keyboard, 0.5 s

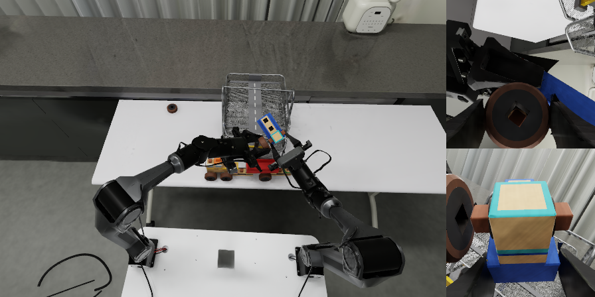R 181 681 457, -44 -7 89, 82 -44 37, 52. L 123 660 421, 90 32 28, -33 11 94, 51. Camera 938, -1 85 53, 100 1 0

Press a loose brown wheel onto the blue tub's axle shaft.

R> x14 L> d6 r2 w1 l1 x14
